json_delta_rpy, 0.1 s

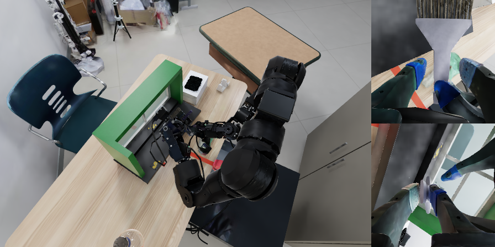R 244 -43 127, 88 16 -44, 36 39 85, 10. L 279 -51 149, 15 -59 -80, -37 -78 51, 40. Camera 66 328 902, 22 -45 -87, -90 -44 0

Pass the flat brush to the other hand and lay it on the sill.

{"right": {"grip": 0.00}, "left": {"position": {"x": 0.0, "y": -2.7, "z": -2.9}, "rotation": {"roll": 0.0, "pitch": 0.2, "yaw": -0.1}}}
